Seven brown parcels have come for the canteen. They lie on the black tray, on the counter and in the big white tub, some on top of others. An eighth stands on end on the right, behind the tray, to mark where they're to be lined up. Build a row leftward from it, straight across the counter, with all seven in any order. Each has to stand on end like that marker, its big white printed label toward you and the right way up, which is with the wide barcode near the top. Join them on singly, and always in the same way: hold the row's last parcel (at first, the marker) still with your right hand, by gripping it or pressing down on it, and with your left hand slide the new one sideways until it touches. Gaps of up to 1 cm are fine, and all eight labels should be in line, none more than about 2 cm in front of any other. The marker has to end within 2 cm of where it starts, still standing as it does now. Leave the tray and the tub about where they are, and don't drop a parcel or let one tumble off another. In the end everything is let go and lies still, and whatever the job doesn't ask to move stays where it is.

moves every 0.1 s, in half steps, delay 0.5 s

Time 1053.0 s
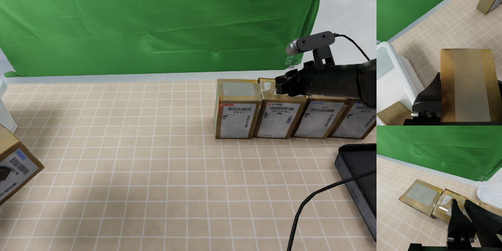C548 R555585363471560575594502535022 L420581306523581553581514443080

L503518506
L505506506
L505502506
L505502506
L505502506
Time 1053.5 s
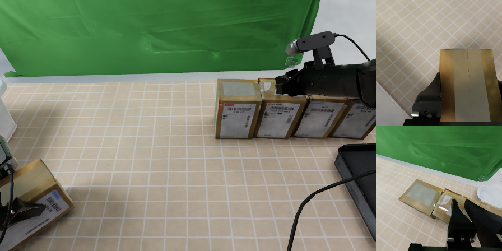C548 R555585363471560575594502535022 L424607303536586536571500429080

L502502504
hold
hold
hold
hold
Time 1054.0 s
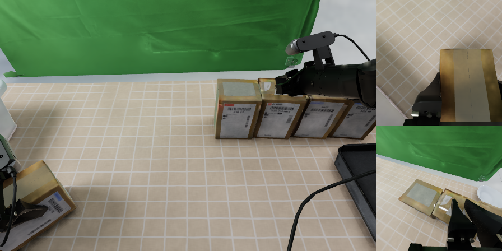C548 R555585363471560575594502535022 L424608303537586536570500429080

R488494499500498502500 L500506500
R474488500502496504500 L502512502
R446484501502490504500 L502520502
R426480500502484504500 L502524502
R402488498502478502500 L500516502502500500507
R387500496502472496500 L500508502
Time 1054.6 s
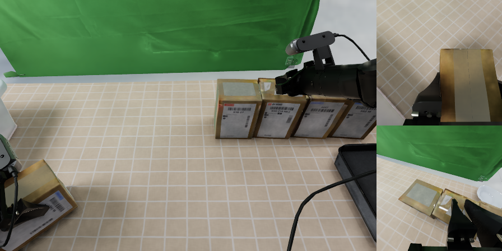C548 R555585363471560575594502535022 L425608304537585537571500429080

R399520497496474496500 L500506498500500500521
R421532497492482497500 L498506496498500500521
R456544500490490497500 L497496494493500507512
R480552500488496497500 L495484492489500511500
R492554501488498497500 L489458489478500524500
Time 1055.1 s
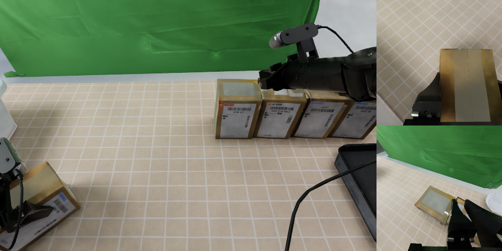C548 R541580363463557573590502544022 L425611304537585538571501429080

R494550499488498497500 L481432488469502535500
R496538498492498499500 L480422482463500539500
R496526498494498499500 L478422478461498541500
R496520498 L481438490475494532500
R496518496 L482450504490494525500
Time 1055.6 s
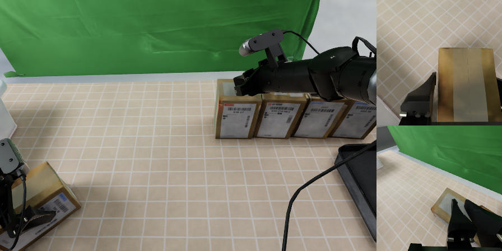C548 R529585362457560567585502553022 L425611304534587535571500429099

R498518498 L497466510499496512500
R498518498 L511476513504498502500
R498514498 L515492507498500500500
R498510498 L514506503492500503500
R498506498 L508506503492500503500
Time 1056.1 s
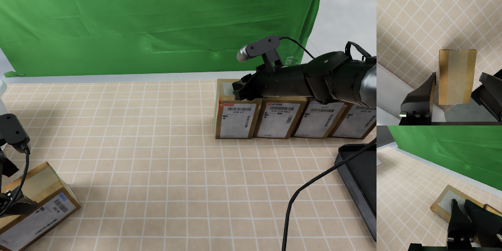C548 R529589363457562566585502553022 L423599303513598515570501429099

R498504498
R498504498 L494496501
R498504498 L494492501
R498504498 L494492501
L496494500
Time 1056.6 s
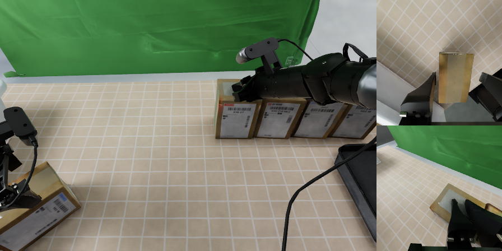C548 R529590363457563565585503553022 L425597304511598514570502429099

R498504498 L498496500
hold
hold
hold
hold
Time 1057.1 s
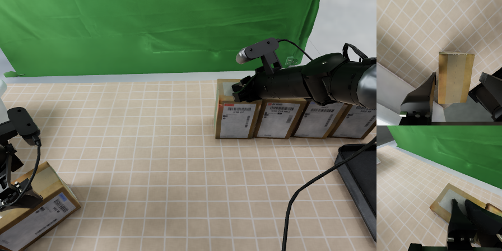C548 R529590363457563565585503553022 L425598304510599511570501429099

L500508500498500504500
L500518500495500508500
L498528500489500513500
L496538498485498515500
L496542498483498517500
L496544500485498517500
L496554498482500522500
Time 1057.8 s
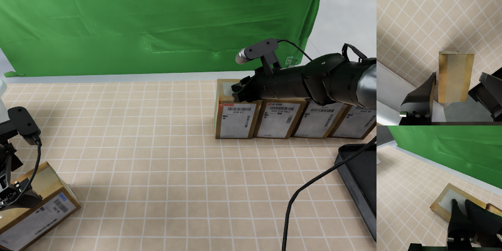C548 R529590362457563565585503553022 L425598304509599510570501428099

L498566498476500526500
L498564498476500528500
L496558498478498526500
L496536500489498515463
L496518502497500506463
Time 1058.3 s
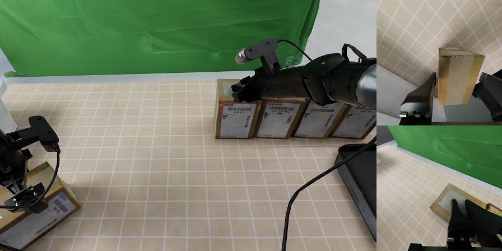C548 R529590362457563565585503553022 L425605304498600499570501428099

L498506504502500502477
L500506504502500500483
L500506504502500500483
L498506504502502500483
L498504504
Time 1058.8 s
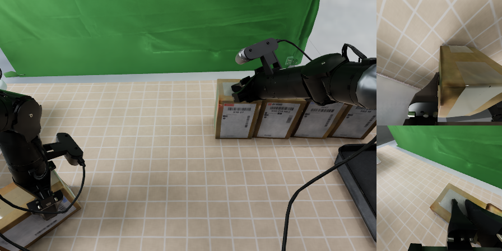C548 R529590362457563565585503553022 L425616303483597485570501428083

hold
L498490502
L498474502
L506462522510504501490
L512452543522506500490
L531438582544520502490
L548426614563532507490
L569422645581538507490
L582422658589540504490
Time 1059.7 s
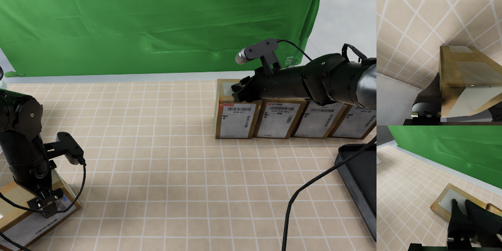C548 R529591362457563565585503553022 L425616304482597486570502428080

L598430656590538494490
L608434655589536484490
L623442646581538467490
L634456633572540454490
L642464612555546437490
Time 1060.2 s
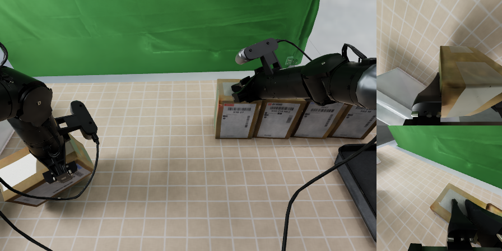C548 R529591362457563565585503553022 L434605323480595523555531422080

L636466593540548428490
L596470560523538446490
L592470542507542439490
L597474536496550432490
L602482523479556423490
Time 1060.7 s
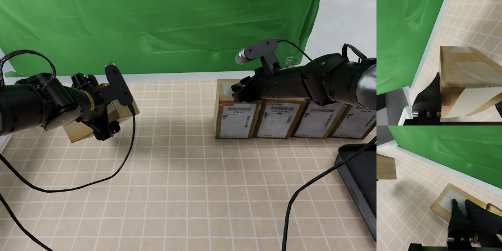C548 R529591362457563565585503553022 L458594353507567574544564437080

L601488507467562423490
L587498488458560431490
L577504479452558438490
L554508477462544453490
L538508479473532464490
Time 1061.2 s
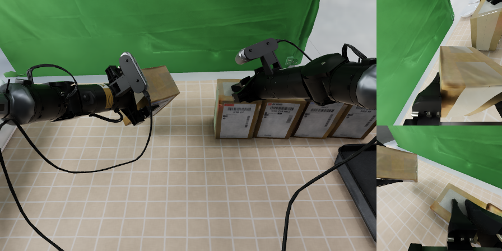C548 R529591362457563565585503553022 L480592363557546568548548427080

L517496490488516479490
L506484501497506488490
L501476508501500494490
L499474510504498496490
L497476508504498496490
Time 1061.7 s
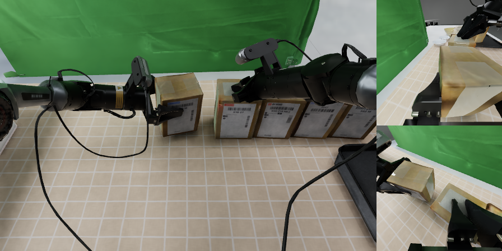C548 R529591362457563565585503553022 L495597361592528527527503404080

L497476508506498495490
L499478508504498498490
L499482506
L500484504
L500488504
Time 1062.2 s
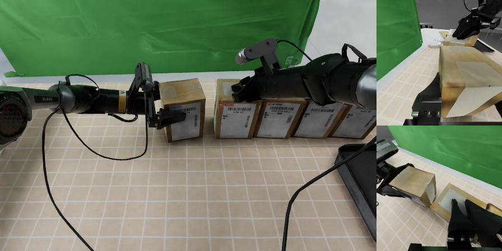C548 R529591362457563565585503553022 L497599359595525520522497402080

L498494502
L498498502
hold
hold
hold
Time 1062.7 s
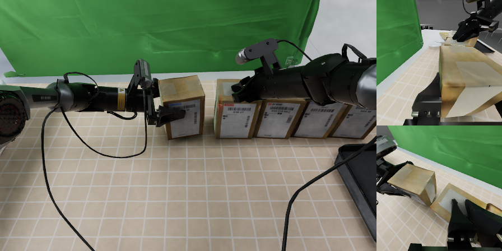C548 R529591362457563565585503553022 L496597360595524521522498402080

L498508500
L498516500
L498526500
L498534498
L500534498498500502507
L500526496
L500520496
L500520496
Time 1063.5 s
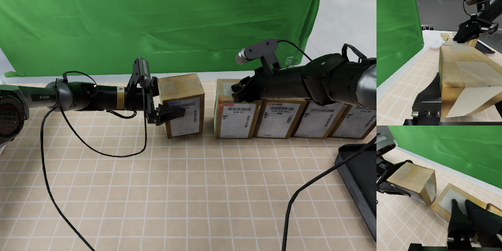C548 R529591362457563565585503553022 L496596360595523522523498403080

L500520496
L500522496496500502520
L500520496496500502520
L487512493498500502512
L475508492
L449498486498496504500
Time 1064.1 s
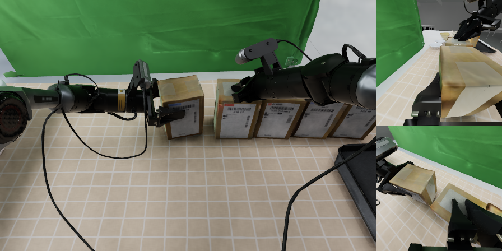C548 R529591362457563565585503553022 L496598361595523522523499403080

L426482480501496508500
L413476473501494512500
L407478472501492514500
L418484477480476502500
L428488482461460491500
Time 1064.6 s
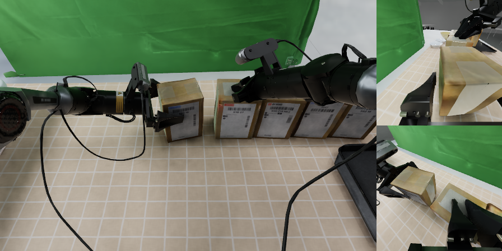C548 R529591362457563565585503553022 L493599360595523523524498403099

L445492491444448475500
L456494502437440467500
L462496507436436459500
L465498509436436455500
L469504509436436453494
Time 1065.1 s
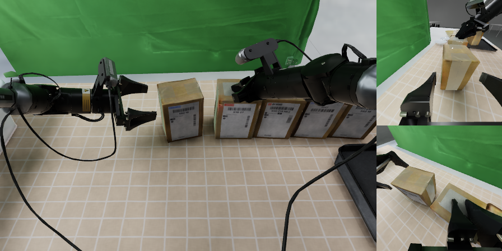C548 R529591362457563565585503553022 L476593357591527532535495406099

L472508506436436451494
L482514506438438451494
L492520503437438449500
L504528500438440451500
L510534497438438451500
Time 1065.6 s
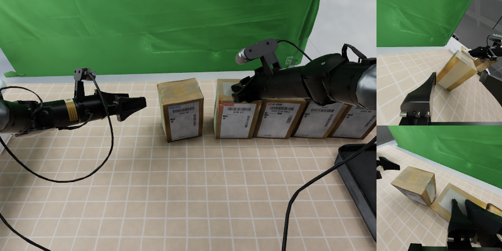C548 R529591362457563565585503553022 L466591359579524557560448439098

L518540494437438449500
L521544492437440449500
L529550491439444449500
L534552493443446449500
L538546499457462464500
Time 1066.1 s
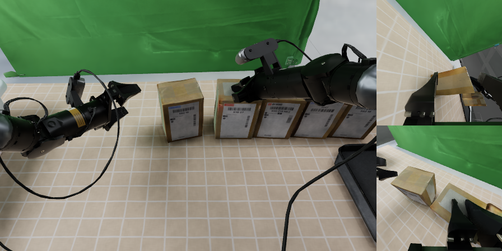C548 R529591362457563565585503553022 L462595361557529577549413497092

L539542509470478477500
L529530508483492489500
L518520502492498497500
L510514499
L508510499
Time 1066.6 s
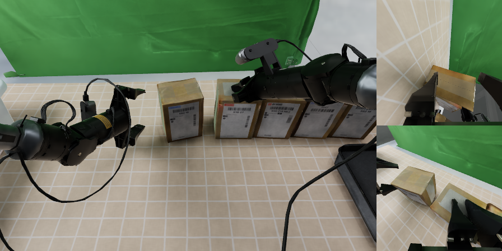C548 R529591362457563565585503553022 L466605359537545582506411546092

L508510499
L508508499
L506508497
L504506498
hold
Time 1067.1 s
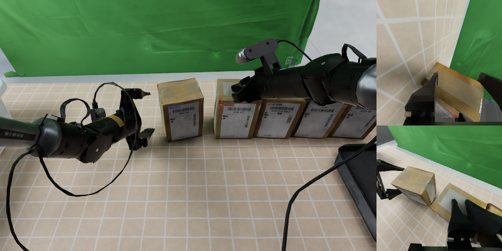C548 R529591362457563565585503553022 L469609360534549580494416554092

hold
hold
hold
hold
hold
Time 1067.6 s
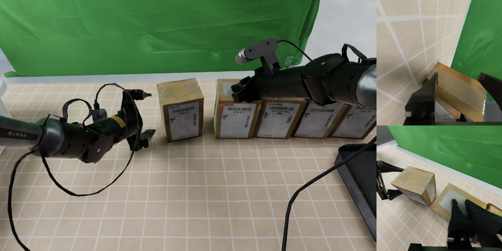C548 R529591362457563565585503553022 L470610360534550580495416555092

L512498501500504500500
L522498502502506500500
L537498507502508498500
L547500512504508498500
L552498518504508496500
L554498519506508495500
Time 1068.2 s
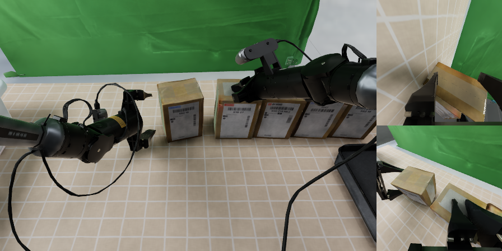C548 R529591362457563565585503553022 L470610360535550579496416555092

L552496520506508495500
L550496518506508495500
L543496514506506495500
L537496513506504495500
L523494508504502496500
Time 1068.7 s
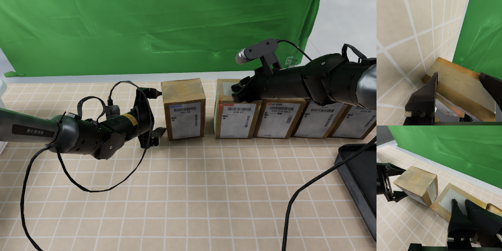C548 R529591362457563565585503553022 L479610363540548578500415553092

L512492505
L494492505
L484492503502496498500
L472492504500492496500
L464492501500492498500
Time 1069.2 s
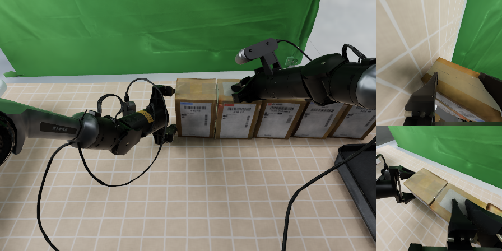C548 R529591362457563565585503553022 L488611366544546577501414551092

L468492501500492498500
L478490500500494498500
L488490501
L488492499
L488494499
L488492499
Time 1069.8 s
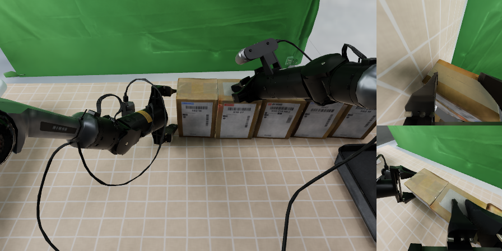C548 R529591362457563565585503553022 L486611366543546577501414551092

L490494501
L494496501
hold
hold
hold
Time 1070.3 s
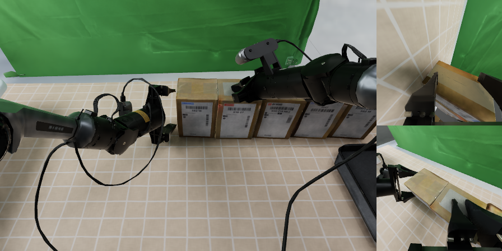C548 R529591362457563565585503553022 L485611366542546578501414551092

hold
R500488500502500502500 L490496501501500506500
R502476500504500502500 L478492500501500512500
R502466500508500503500 L435482494499500534500
R502454500510500503500 L398476487495500555500
R502456500510500503500 L362470478488504573504
R502460502508502503500 L341464472483506582500
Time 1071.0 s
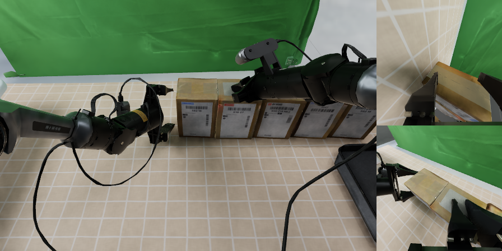C548 R529591362457563565585503553022 L483610366542546578500414551092

R502464504508502501500 L330462461479508582500
R503466506508502501500 L329458455477512580500
R503466506508502501500 L333452452474514571500
R505466506508502501500 L339446450471514563500
R505472506508500501500 L343444443469516557505
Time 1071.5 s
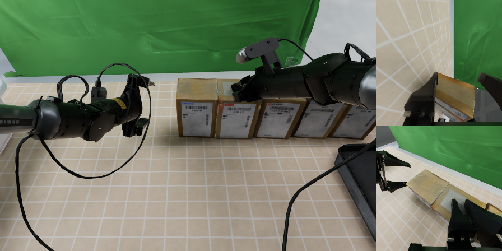C548 R528589362457563565584503554022 L466602365526557578523418552094

R503480506 L344444439468516553505
R500488504 L344446433466516547500
R500492504 L345446429465516541500
R500494502 L345452425467512531500
L347458421468510523500
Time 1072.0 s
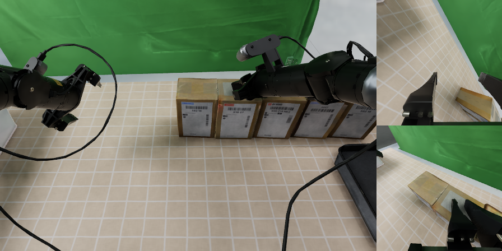C548 R528587362456561566584503553022 L430591356497575566562449560096

L348468417469506515500
L352474414473504508500
L354490410474502502500
L356506408476502498500
L359522406479504494500
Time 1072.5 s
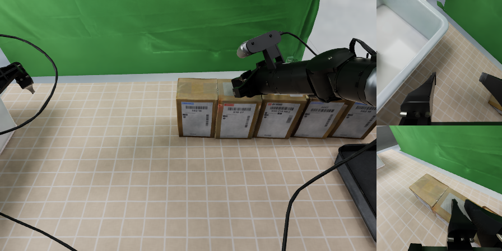C548 R528585362456560567584502554022 L397579343478584550577484562099

L363532403481506492500
L369546401485510491500
L373556399487516493500
L387568399487520493500
L399576400487524493500
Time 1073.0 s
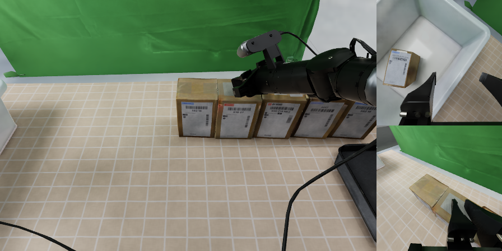C548 R528585362456560567584502554022 L364576324473590535577498564099

L433570425487520493500
L461560447489514493500
L484534477494508495500
L493516493496506496500
L496508500
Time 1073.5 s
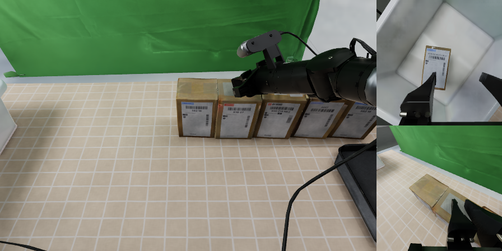C548 R528585362456560567584502554022 L337586302479594528581501559099

L498504500
L498506500
L498506500
L500504500
hold
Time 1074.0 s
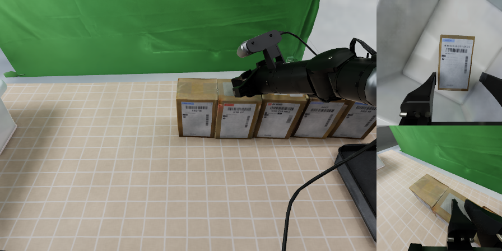C548 R528585362456560567584502554022 L330595294484596524585501553099

hold
hold
hold
hold
L498510502
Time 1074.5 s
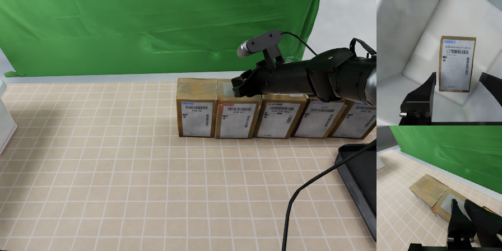C548 R528585362456560567584502554022 L329595294484596524585501553099

L498518504
L497528506
L497536506500502500500
L495542510
L495544512
L493552517
L494562519
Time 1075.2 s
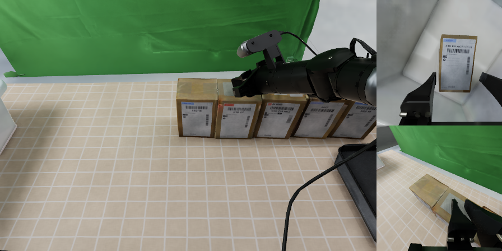C548 R528585362456560567584502554022 L330597294485596524585501552099

L494562519
L494560519
L497538514504500502463
L499520512504500502463
L501508508504500502477
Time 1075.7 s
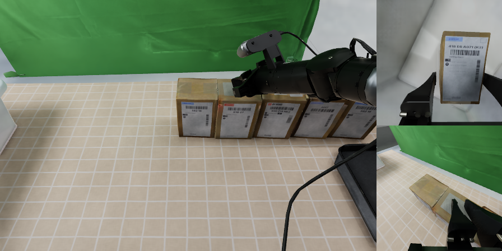C548 R528585362456560567584502554022 L328605295485596523586501551099

L501506506502498502481
L501506506502498502481
L501506506502498502481
L501506506
L499506506
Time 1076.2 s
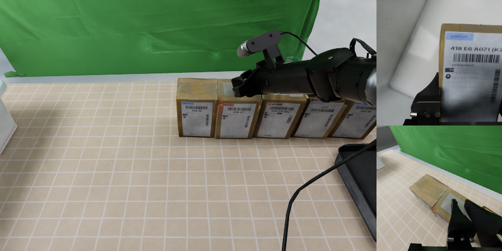C548 R528585362456560567584502554022 L327613297485596523586501551082

L501488506
L501472506
L519436512500510504490
L536398517497518508490
L560356517492534521490
L577332513487544531490
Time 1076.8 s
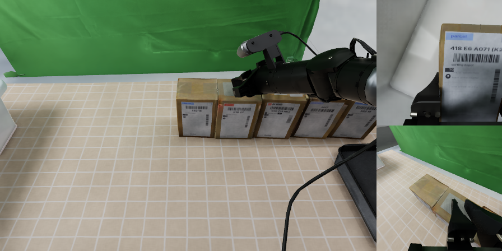C548 R528585362456560567584502554022 L328613297485596523586501551082

L593330508487550539490
L605338505488552543490
L621358504491552541490
L631370505497550538490
L649400505504548528490
L661426506512548517490
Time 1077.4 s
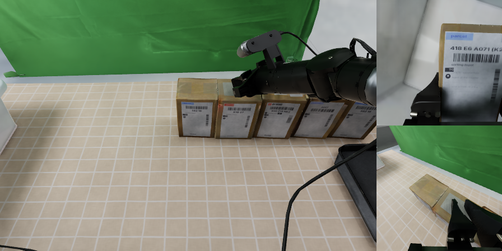C548 R528585362456560567584502554022 L338592302477594524593513534082

L673464505514546501490
L679492507515546489490
L675524503510544475490
L667546500505542469490
L638570492493540470490
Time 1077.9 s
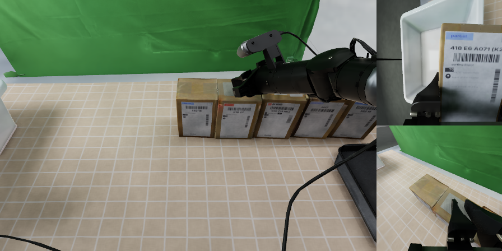C548 R528585362456560567584502554022 L366565307464586536592539499082

L613586486484540473490
L582614479474544480490
L566634476467550485490
L546648472467550491490
L534654471467550493490
